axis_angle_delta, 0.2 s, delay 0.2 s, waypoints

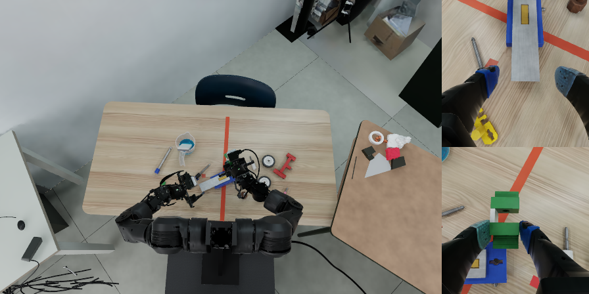R 345 -37 92, 65 28 -70, 40 -92 1, 30. L 229 105 73, 34 -73 -60, -91 -42 0, 62. Camera -41 -6 1324, 35 1 -94, 2 -100 -1

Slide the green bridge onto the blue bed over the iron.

right position: -1.5 -2.5 -0.3; rotation: 0.09 0.22 -0.97 1.5; gripper: 0.0
left position: -0.4 0.6 -0.2; rotation: -0.95 -0.30 -0.01 2.1; gripper: 6.2
